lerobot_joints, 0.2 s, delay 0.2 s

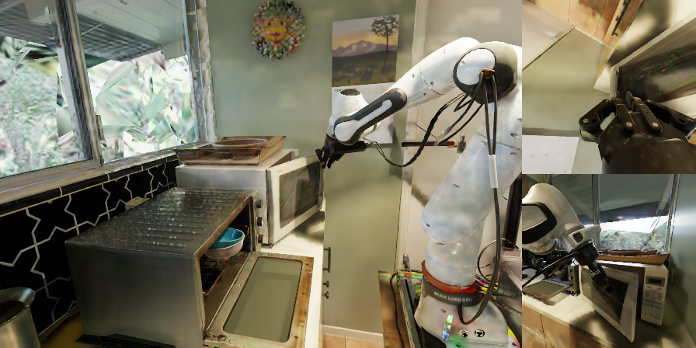R joints -25 -23 -21 -139 -23 147 25, 371 -411 260, 28 -43 -86, 83 56 -2, 22. Camera 220 762 499, 36 -91 -23, -93 -36 -4
{"j1.pos": -25.5, "j2.pos": -23.1, "j3.pos": -20.7, "j4.pos": -139.0, "j5.pos": -23.2, "j6.pos": 147.2, "j7.pos": 25.0, "grip.pos": 24}

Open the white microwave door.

{"j1.pos": -17.7, "j2.pos": -18.4, "j3.pos": -22.2, "j4.pos": -117.9, "j5.pos": -11.4, "j6.pos": 125.3, "j7.pos": 13.3, "grip.pos": 0}
